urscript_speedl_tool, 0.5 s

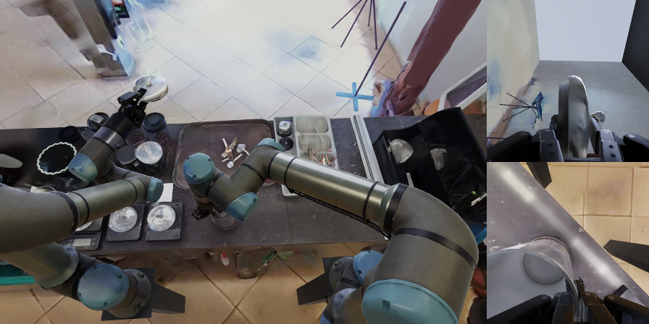R -101 887 318, 0 100 0, -68 1 -73, 5. L -324 683 643, 39 0 92, 0 -100 0, 36. Camera 1059, 0 87 50, 100 0 0

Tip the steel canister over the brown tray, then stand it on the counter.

speedl(in_tool([-0.001, 0.000, 0.009, 0.00, 0.00, 0.00]), a=5) # right
rq_move(255) # right
speedl(in_tool([0.000, 0.000, 0.000, 0.00, 0.00, 0.00]), a=5) # left
rq_move(254) # left
